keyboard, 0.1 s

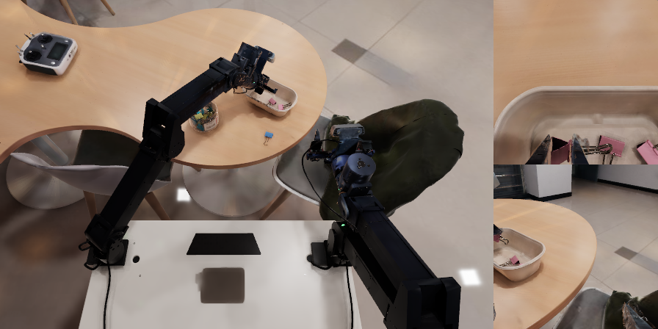R 256 671 477, -4 15 99, 100 0 4, 87. L 67 750 740, 42 71 57, 80 0 -59, 14. Camera 826, 2 87 49, 100 -3 0

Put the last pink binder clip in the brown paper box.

L> f9 s2 k1 x7
